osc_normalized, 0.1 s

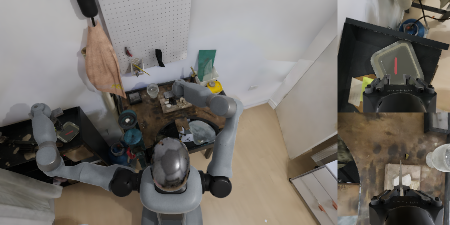R 606 18 103, 31 24 -92, 88 30 37, 8. L 411 780 49, 17 12 -98, -79 -58 -20, 32. Camera -193 -7 1211, 54 2 -84, 2 -100 -1

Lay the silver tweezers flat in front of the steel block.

[-0.009, 0.119, -0.005, 0.009, -0.039, 0.144, 1.00, 0.000, 0.000, 0.000, 0.000, 0.000, 0.000, 0.36]
